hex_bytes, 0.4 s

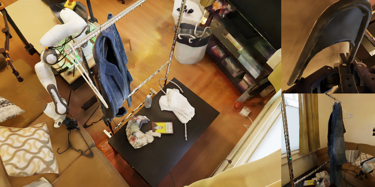R -542 1809 576, 61 75 -26, 75 -42 51, 7. Camera 1827, 0 89 46, 100 0 0

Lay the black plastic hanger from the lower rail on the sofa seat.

8067FF7F97F77FB7FFB5C
